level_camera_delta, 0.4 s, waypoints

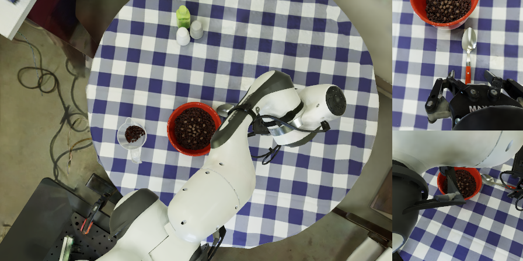R 186 1115 105, -38 93 2, 5 0 100, 84. Camera 1128, 0 100 4, 100 0 0

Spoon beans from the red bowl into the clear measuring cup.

R500500500500500500460
